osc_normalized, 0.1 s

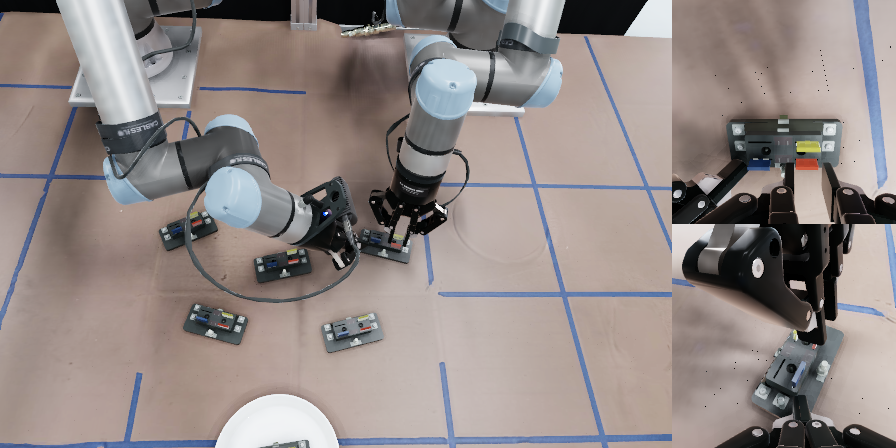R 464 110 20, -15 67 -73, 98 21 0, 0. L 464 176 49, 23 -6 -97, 27 96 0, 22. Camera 871 14 798, -50 6 -86, 2 100 6

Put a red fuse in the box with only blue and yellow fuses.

[0.000, 0.000, 0.000, 0.000, 0.000, 0.000, 0.99, 0.001, 0.000, -0.006, 0.002, 0.006, 0.000, 0.84]
